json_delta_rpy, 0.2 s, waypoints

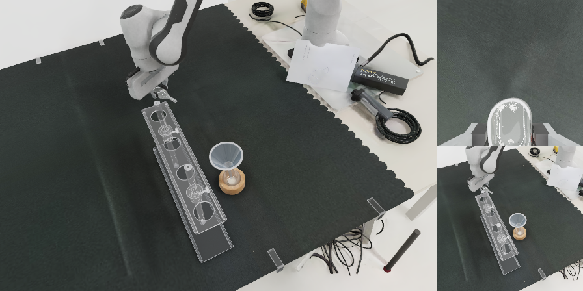R 589 -68 75, -4 7 -100, -88 -47 0, 34. Camera 705 761 793, -22 -57 -79, -90 42 -6

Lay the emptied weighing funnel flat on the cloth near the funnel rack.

{"arm": {"position": {"x": 25.9, "y": 23.3, "z": -20.4}, "rotation": {"roll": 0.0, "pitch": 0.1, "yaw": -5.1}, "grip": 0.38}}
